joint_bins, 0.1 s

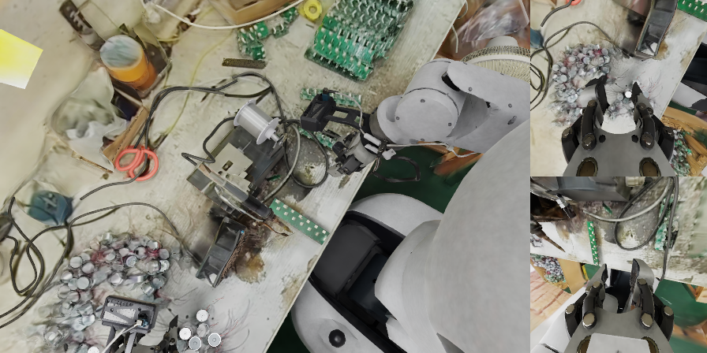R joints -102 -76 64 -129 -73 26 83, 230 -55 100, 20 36 -91, 12 -93 -35, 40. L joints 114 -37 -109 -109 51 -57 -37, 299 359 150, 30 -48 -83, -87 -48 -4, 39. Camera 232 165 812, 13 -16 -98, -78 -63 0

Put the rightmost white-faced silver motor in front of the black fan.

128 128 128 128 128 128 128 86 122 140 148 135 153 129 155 81
